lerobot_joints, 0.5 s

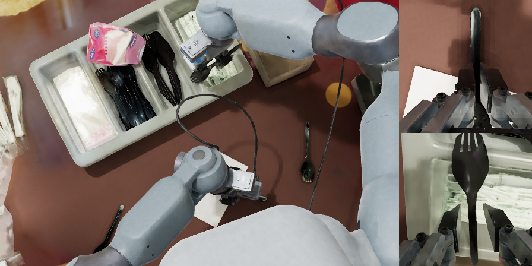R joints 7 66 -81 59 9 -17 -53, 520 -163 110, 0 0 -100, 95 32 0, 26. L joints 49 -79 35 -79 45 20 65, 193 -122 29, -18 -30 -94, -85 53 -1, 8. Camera 96 30 1449, 19 -7 -98, -34 -94 0
{"right_j1.pos": 7.3, "right_j2.pos": 66.0, "right_j3.pos": -81.4, "right_j4.pos": 59.3, "right_j5.pos": 9.4, "right_j6.pos": -16.6, "right_j7.pos": -53.0, "right_grip.pos": 26, "left_j1.pos": 49.1, "left_j2.pos": -79.4, "left_j3.pos": 35.2, "left_j4.pos": -78.7, "left_j5.pos": 44.9, "left_j6.pos": 19.9, "left_j7.pos": 65.2, "left_grip.pos": 8}

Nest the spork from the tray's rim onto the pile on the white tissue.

{"right_j1.pos": 7.4, "right_j2.pos": 65.9, "right_j3.pos": -81.3, "right_j4.pos": 59.6, "right_j5.pos": 9.4, "right_j6.pos": -16.8, "right_j7.pos": -53.0, "right_grip.pos": 0, "left_j1.pos": 48.2, "left_j2.pos": -79.4, "left_j3.pos": 36.7, "left_j4.pos": -77.3, "left_j5.pos": 43.3, "left_j6.pos": 20.0, "left_j7.pos": 63.8, "left_grip.pos": 0}
